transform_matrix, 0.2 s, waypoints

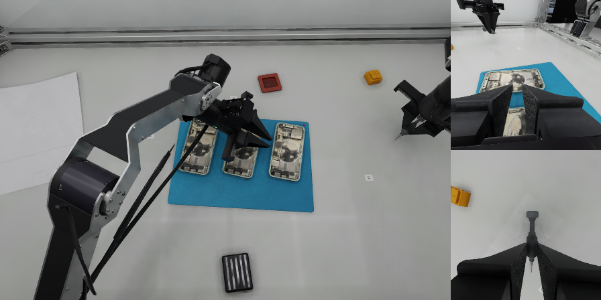R 421 -404 52, 4 -2 -100, -80 -59 -2, 16. L 392 -73 49, -23 -83 -51, -96 29 -4, 19. Camera 106 23 636, 41 0 -91, -1 -100 0
right matrix: 0.593 -0.804 0.041 0.421 -0.804 -0.594 -0.024 -0.404 0.044 -0.018 -0.999 0.052; gripper: 0.016
left matrix: -0.178 -0.956 -0.232 0.392 -0.481 0.290 -0.828 -0.073 0.859 -0.035 -0.511 0.049; gripper: 0.019

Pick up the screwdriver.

right matrix: 0.506 -0.861 0.055 0.400 -0.861 -0.507 -0.029 -0.372 0.053 -0.032 -0.998 0.053; gripper: 0.000
left matrix: -0.178 -0.956 -0.233 0.392 -0.481 0.291 -0.827 -0.073 0.859 -0.035 -0.511 0.049; gripper: 0.018
